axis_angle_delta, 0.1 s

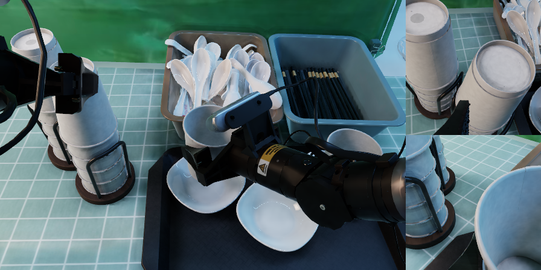R 364 21 128, 68 60 -42, 64 -76 -4, 78. L 314 209 284, 77 -20 -61, -18 -98 10, 94. Camera 13 39 526, 67 -1 -74, 0 -100 2

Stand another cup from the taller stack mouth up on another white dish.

right position: -0.3 0.0 -0.8; rotation: -0.88 -0.19 0.44 2.3; gripper: 7.5
left position: 0.0 1.3 -0.6; rotation: 0.81 -0.47 -0.35 7.3; gripper: 9.5
